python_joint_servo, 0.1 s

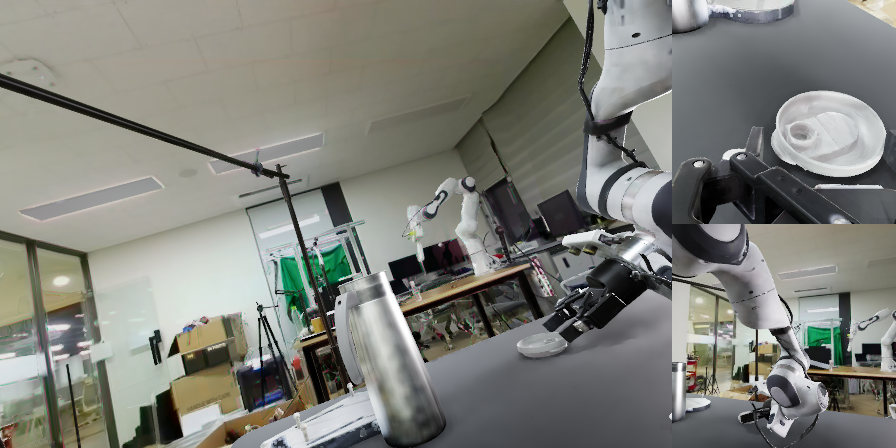R joints -21 58 8 -90 72 114 35, 676 55 27, 22 90 -38, 97 -24 0, 87. Camera 18 389 207, 98 -3 22, 4 -95 -32
arm.servo_j([-0.361, 1.019, 0.146, -1.567, 1.254, 1.982, 0.616])
arm.gripper.move(0.087)

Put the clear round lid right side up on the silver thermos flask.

arm.servo_j([-0.348, 1.037, 0.153, -1.545, 1.274, 2.006, 0.623])
